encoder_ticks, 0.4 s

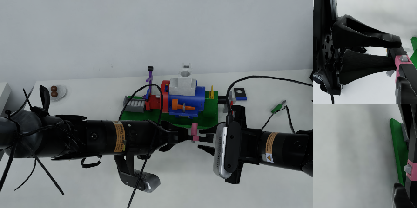R joints 25 99 -30 -42 -38 -26, 311 -59 101, 52 68 -51, 79 -16 60, 23. L joints -28 101 -43 64 -37 98, 304 -4 128, 35 -80 -48, 54 59 -60, 14. Camera -12 20 547, 69 4 -72, 0 -100 -5
2330,3174,1706,1570,1617,1751,23,1727,3195,1560,2777,1624,3159,14

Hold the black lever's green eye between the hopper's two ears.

2322,3159,1716,1555,1620,1762,24,1727,3197,1562,2771,1610,3179,0
